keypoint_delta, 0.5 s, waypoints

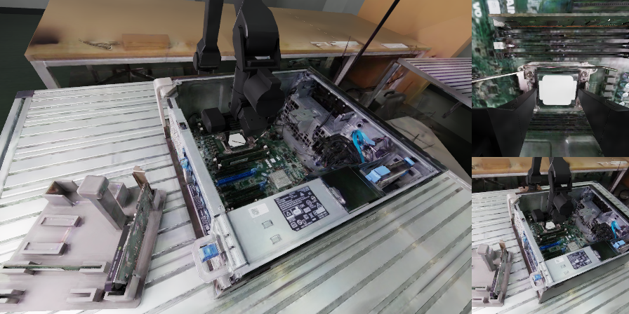R 53 352 380, 1 100 0, -91 1 -41, 54. Camera 398, 11 75 65, 99 -14 0

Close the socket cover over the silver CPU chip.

R514461506450500479549499523
